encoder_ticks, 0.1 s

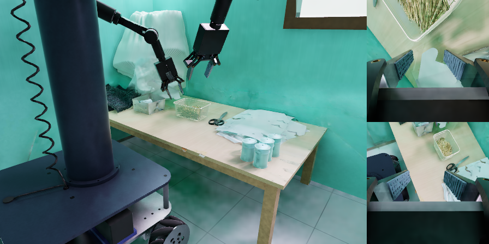R joints -22 34 -103 88 47 -29, 401 -134 270, 17 48 -86, 95 -32 1, 70. L joints 31 82 -41 -61 44 74, 616 206 91, 35 -12 -93, -82 44 -37, 64. Camera -319 -758 452, 67 65 -36, 70 -72 0
1793,2431,877,3049,2585,1715,70,2403,2983,1576,1353,2548,2885,64

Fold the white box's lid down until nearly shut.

1793,2431,877,3049,2585,1715,72,2411,3043,1672,1322,2525,2926,66
